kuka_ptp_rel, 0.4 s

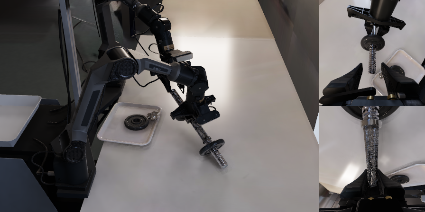R joints 27 117 -85 30 58 69, 344 -29 86, -6 42 -91, -85 -50 -17, 25. L joints -33 87 -58 -20 40 33, 281 66 154, 26 -36 -89, -80 -60 1, 50. Camera 327 -1155 841, -7 84 -53, 100 8 0

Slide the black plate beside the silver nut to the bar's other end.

R: GRIP(0.0)
L: PTP_REL {A1 -1.35, A2 3.11, A3 -2.31, A4 -2.21, A5 -3.21, A6 1.93}
L: GRIP(99.6)
